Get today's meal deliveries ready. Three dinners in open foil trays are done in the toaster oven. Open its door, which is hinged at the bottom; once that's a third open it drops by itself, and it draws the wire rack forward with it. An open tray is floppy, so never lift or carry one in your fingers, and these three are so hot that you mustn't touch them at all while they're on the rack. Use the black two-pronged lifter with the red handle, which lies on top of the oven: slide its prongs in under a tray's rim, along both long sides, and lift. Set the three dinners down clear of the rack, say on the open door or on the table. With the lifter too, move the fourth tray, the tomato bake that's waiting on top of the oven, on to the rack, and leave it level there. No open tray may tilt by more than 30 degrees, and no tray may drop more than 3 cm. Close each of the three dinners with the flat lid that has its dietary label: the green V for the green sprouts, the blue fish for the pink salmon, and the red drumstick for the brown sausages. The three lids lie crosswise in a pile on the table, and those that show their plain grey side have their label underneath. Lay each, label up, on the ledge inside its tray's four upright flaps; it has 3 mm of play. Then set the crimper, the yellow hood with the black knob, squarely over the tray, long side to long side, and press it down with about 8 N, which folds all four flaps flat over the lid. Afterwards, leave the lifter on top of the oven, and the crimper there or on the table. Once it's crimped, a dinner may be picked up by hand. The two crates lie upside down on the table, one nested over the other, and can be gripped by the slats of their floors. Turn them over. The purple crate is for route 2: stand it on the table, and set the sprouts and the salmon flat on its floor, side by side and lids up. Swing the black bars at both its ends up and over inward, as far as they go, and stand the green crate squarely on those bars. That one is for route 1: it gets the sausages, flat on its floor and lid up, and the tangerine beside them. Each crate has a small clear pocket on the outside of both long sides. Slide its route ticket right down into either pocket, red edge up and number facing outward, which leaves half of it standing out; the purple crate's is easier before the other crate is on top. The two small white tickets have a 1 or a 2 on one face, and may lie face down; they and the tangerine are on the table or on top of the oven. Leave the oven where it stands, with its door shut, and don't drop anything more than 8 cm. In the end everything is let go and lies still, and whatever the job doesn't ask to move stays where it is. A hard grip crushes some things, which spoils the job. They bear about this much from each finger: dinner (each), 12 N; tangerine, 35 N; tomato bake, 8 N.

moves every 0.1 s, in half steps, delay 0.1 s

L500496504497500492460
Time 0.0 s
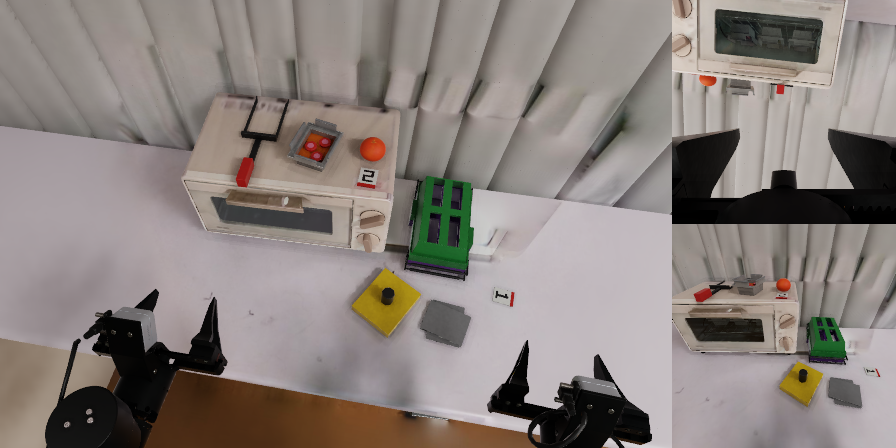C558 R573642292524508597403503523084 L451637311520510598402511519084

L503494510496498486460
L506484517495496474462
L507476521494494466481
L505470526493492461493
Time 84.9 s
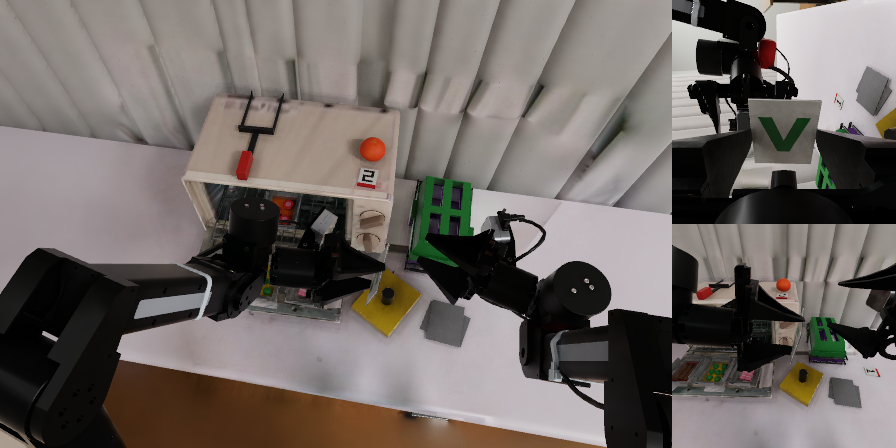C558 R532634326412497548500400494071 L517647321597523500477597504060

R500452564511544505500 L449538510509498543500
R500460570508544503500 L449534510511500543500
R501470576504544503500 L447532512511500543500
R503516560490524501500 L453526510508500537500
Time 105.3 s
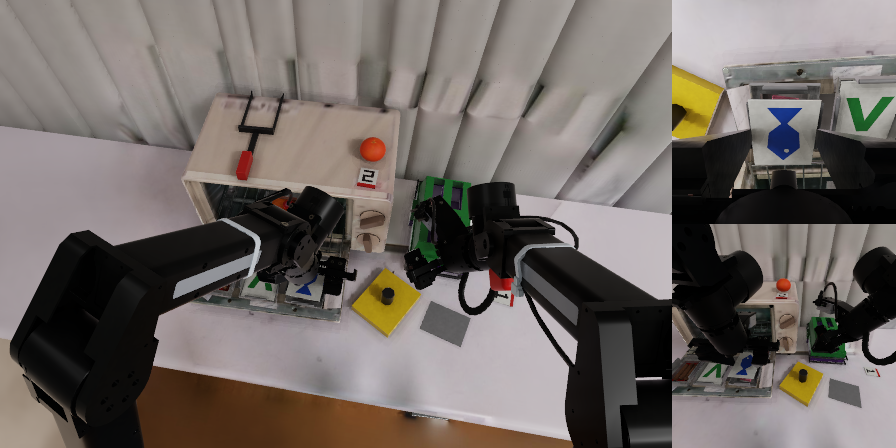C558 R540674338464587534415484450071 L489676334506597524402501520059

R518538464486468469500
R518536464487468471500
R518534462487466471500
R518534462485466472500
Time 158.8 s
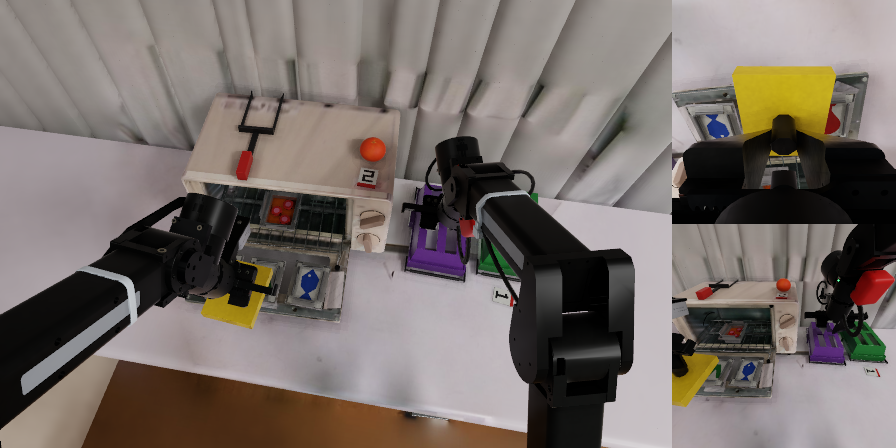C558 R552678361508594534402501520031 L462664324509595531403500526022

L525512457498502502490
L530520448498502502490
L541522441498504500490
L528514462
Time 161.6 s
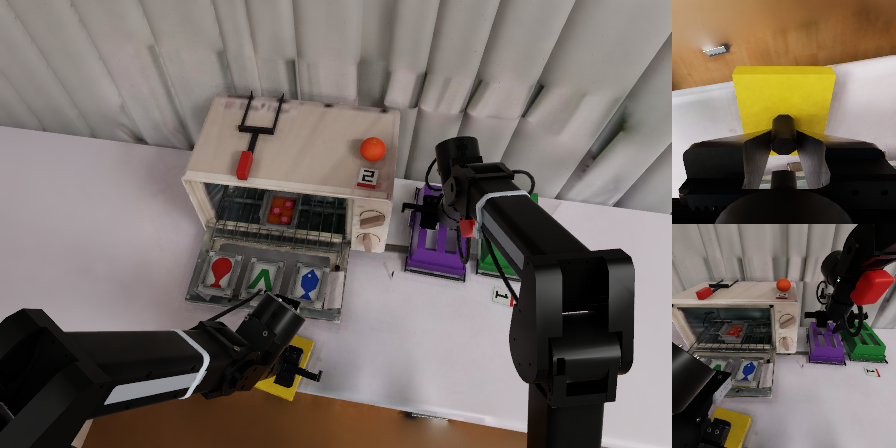C558 R552678361508594534402501520031 L477689304511595530406500533022

hold
hold
L500500500500500500523
L500500500500500500523
L500500500500500500516
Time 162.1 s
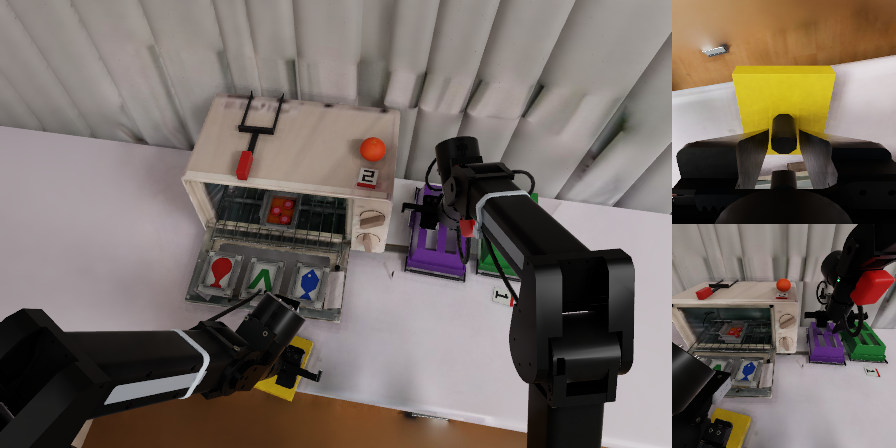C558 R552678361508594534402501520031 L477689304510595530406500533035

hold
hold
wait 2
R500512502 L499488494
R498520504 L497478492
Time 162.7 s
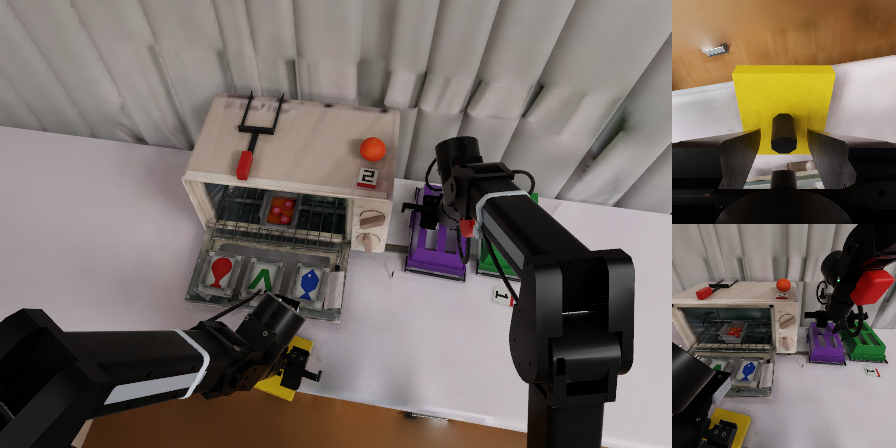C558 R552678361508594534402501520031 L477689304510595530406500533044

R500524504500502500500 L497476490
R500518504 L497482490
R501512506 L497484490
R501510506 L497486492
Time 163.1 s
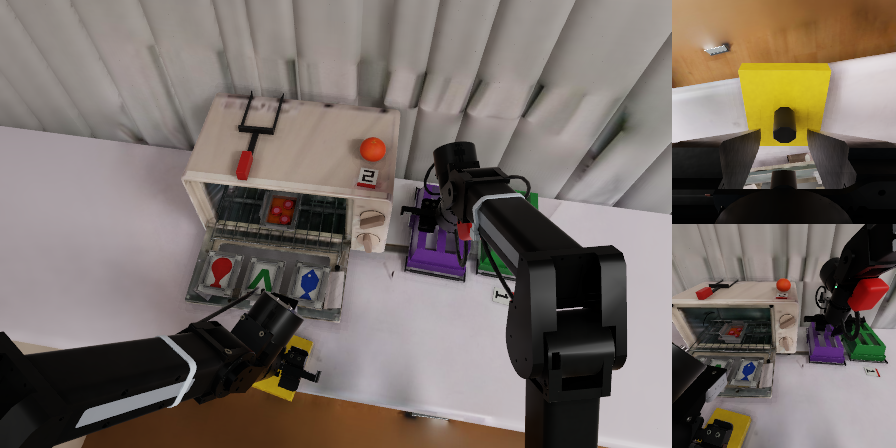C558 R552681361508594534402501521031 L476684302511595530406500533044

R501510506 L497486494
R501508508 L497486494
R501506508 L497486494
R501504506 L498492496
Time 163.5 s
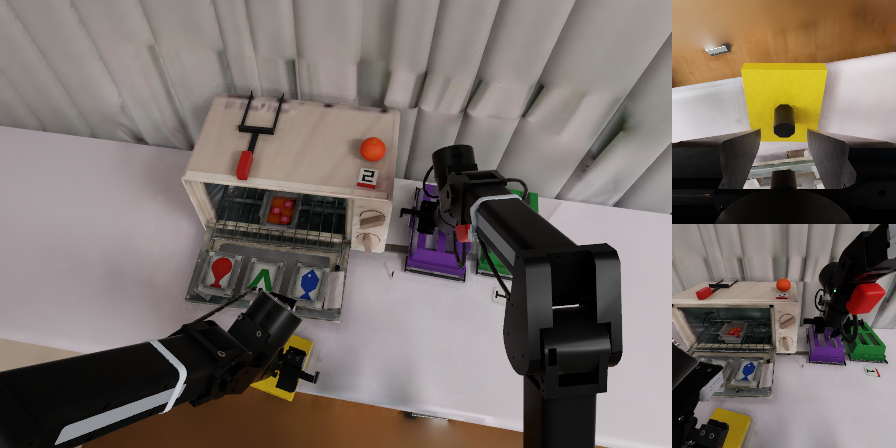C558 R552684362508594533402501521031 L476682301511595530406500533044

R500500504
R502498504
hold
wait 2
R500500502500500500469
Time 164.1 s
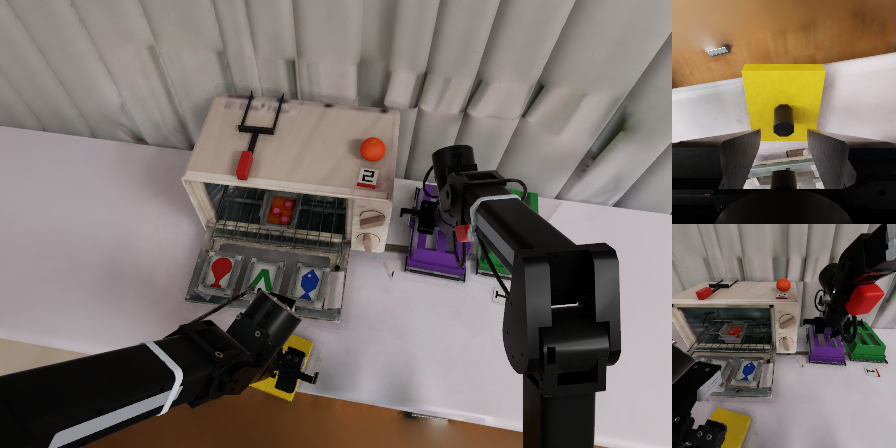C558 R552684362508594534402501521031 L476681301510595530406500533044

R500500500500500500469
R502500500500500500483
R500500500500500500485
R500500498500500500485
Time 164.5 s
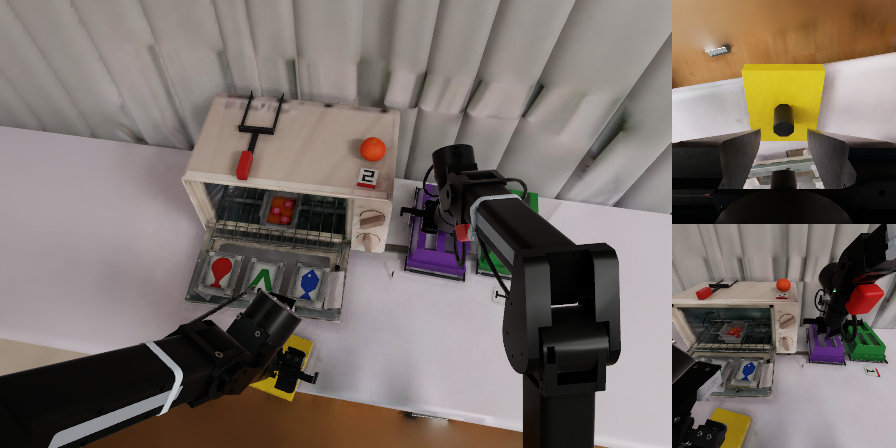C558 R552684362509594534402501521016 L476681301510595530406500533044

R500500498500500500485
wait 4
R500482500 L504492503497498492492
R500462498 L509484509494496485492
R499440488503502510490 L516474514489494473489
R498420482510506517490 L518470516486494465493
R499440488510506515490 L515478510489498475500
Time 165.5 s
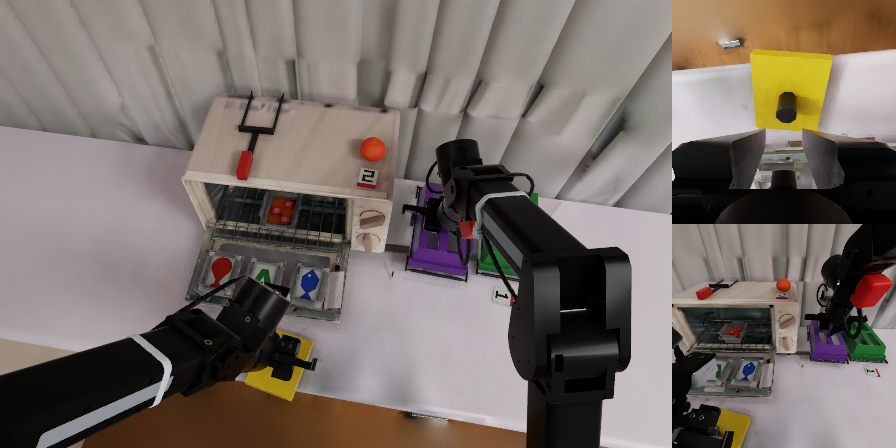C558 R552677360506594534402499522016 L477677304520594527405512528032

R496448480512506519490 L517478508489498475500
R492446467515506526490 L517474510488496471500
R493444475515506524490 L517474510491498473500
R494434483519508526490 L517472510488498471500
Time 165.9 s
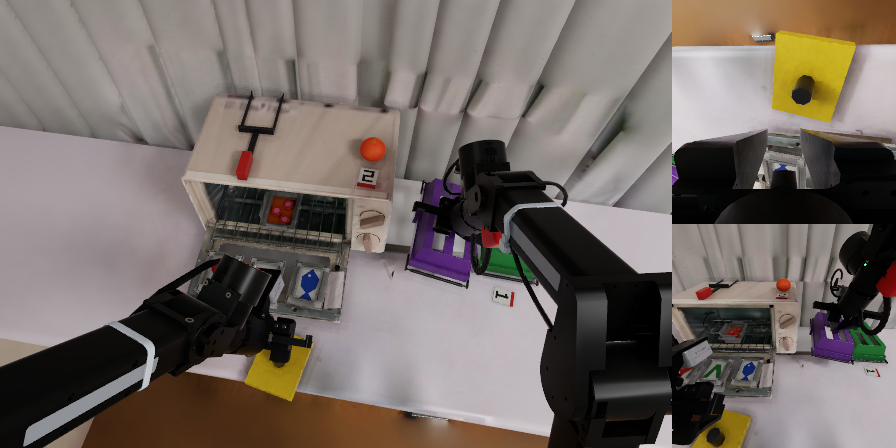C558 R552668353496592539405485526016 L480673306534591522407529523030

R490434471520508530490 L518470514488496467500
R493440475517506526490 L518474512491496473500
R491438479517504526490 L519474510489496473500
R488436469517504528490 L520470512488496469500
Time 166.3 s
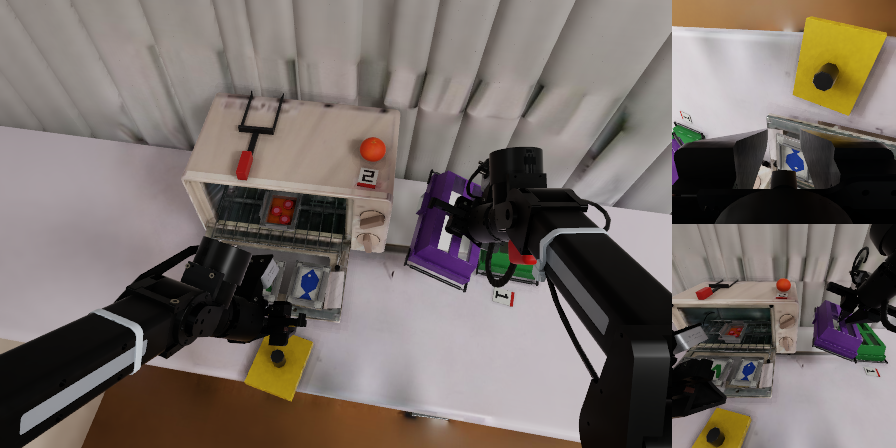C558 R552658347485587547410468530016 L482668309549585518413546518030

R488436467515502526490 L518472512488496471500
R486432467515500526490 L517472510488496471500
R483434462513496527490 L517472510488496471500
R480432454512494529490 L518470512490494471500
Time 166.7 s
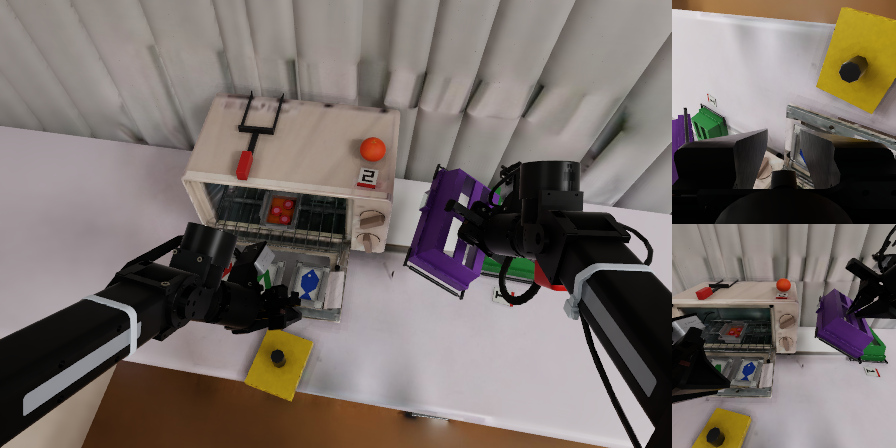C558 R551648339473580553417453530016 L485663312562577515422561511030

R485452472508494519490 L513478509493496479500
R482454468506490519490 L513478510493498479500
R479450456507488521490 L514474512493496475500
R475436445509484525490 L516468516492496471500
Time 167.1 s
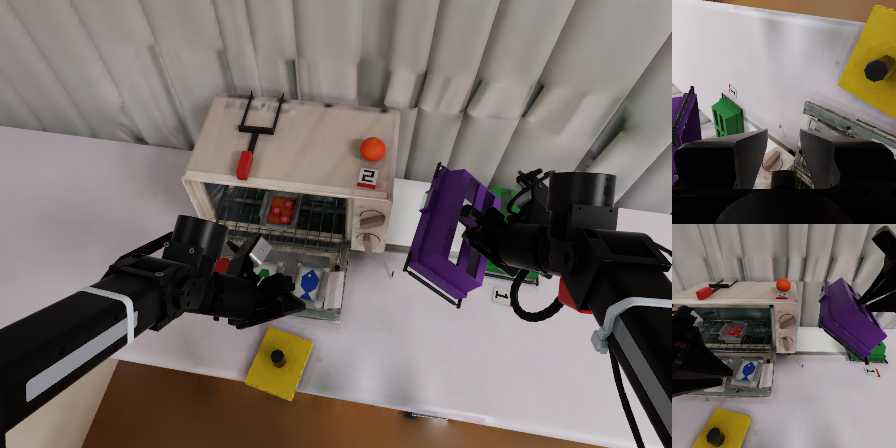C558 R549640331462574555424441526016 L487659314571569513430571504030

R478452464508486517490 L514476512493498479500
R474456465507486521490 L514474512493496477500
R468450455505484526490 L516468514490494471500
R468446455505484528490 L516468516492496471500
